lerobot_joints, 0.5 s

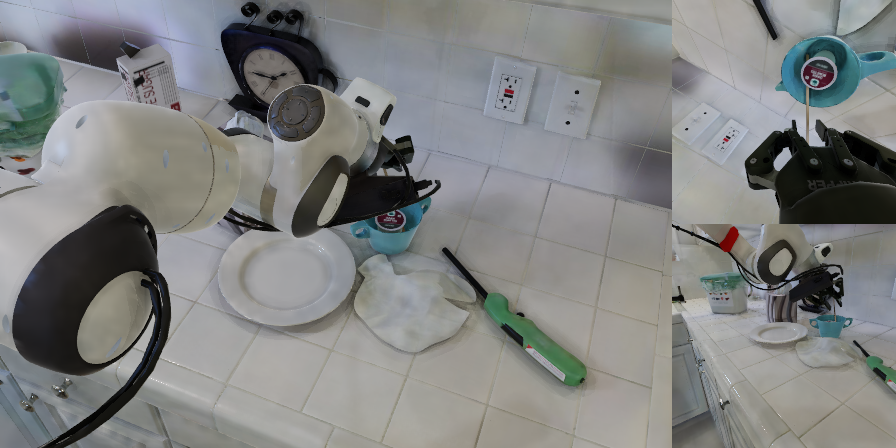R joints -2 40 0 -92 1 176 -39, 852 -31 98, 67 -3 -74, -42 81 -41, 40. Camera 103 -372 801, 61 35 -71, 50 -87 0
{"j1.pos": -1.7, "j2.pos": 39.8, "j3.pos": -0.3, "j4.pos": -92.3, "j5.pos": 1.0, "j6.pos": 175.9, "j7.pos": -38.5, "grip.pos": 46}

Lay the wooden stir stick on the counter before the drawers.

{"j1.pos": -1.8, "j2.pos": 39.8, "j3.pos": -0.1, "j4.pos": -91.8, "j5.pos": 1.1, "j6.pos": 174.8, "j7.pos": -38.5, "grip.pos": 0}
